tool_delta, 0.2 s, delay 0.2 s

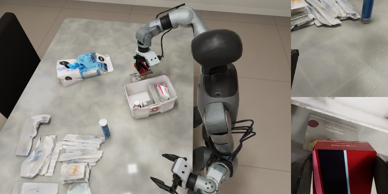R -13 762 689, -2 98 -17, -81 -12 -57, 42. L 45 736 222, -84 27 47, 50 2 87, 82. Camera 908, 0 82 57, 100 0 0

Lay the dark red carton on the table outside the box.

R487395507513504481493 L500500500
